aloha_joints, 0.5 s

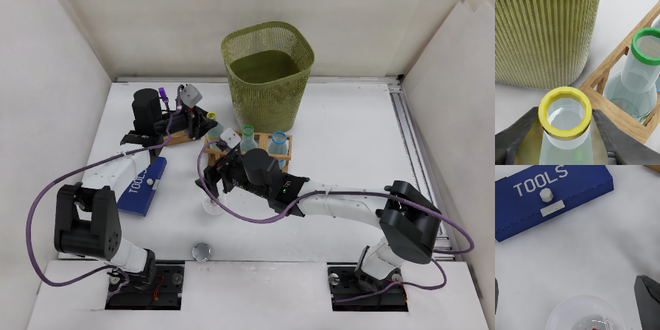R joints 61 90 57 22 2 12, 237 126 206, 50 84 -22, 82 -54 -20, 81. L joints -8 86 56 13 47 12, 400 127 220, 54 -82 -20, -83 -55 2, 26. Camera -167 14 940, 50 1 -87, 0 -100 -1
[-0.145, 1.496, 0.986, 0.225, 0.827, 0.203, 0.29, 1.059, 1.578, 0.989, 0.381, 0.027, 0.203, 0.90]

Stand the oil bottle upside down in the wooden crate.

[-0.112, 1.438, 1.114, 0.244, 0.757, -0.250, 0.08, 1.015, 1.516, 0.909, 0.627, 0.270, 0.707, 1.00]
